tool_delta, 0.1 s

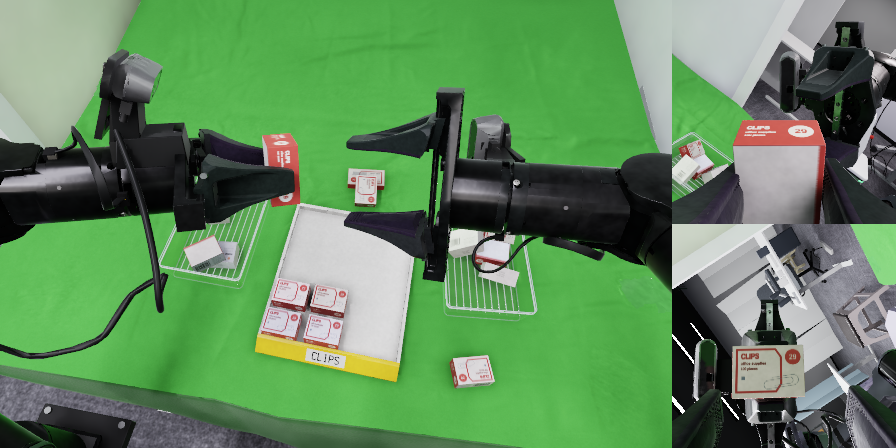R 20 318 235, -95 18 25, 2 85 -52, 64. L -50 309 244, 97 14 20, 24 -51 -83, 37. Camera 689, 0 85 52, 100 0 0

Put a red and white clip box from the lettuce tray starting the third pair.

R492492499502498499499 L503507498499502501490
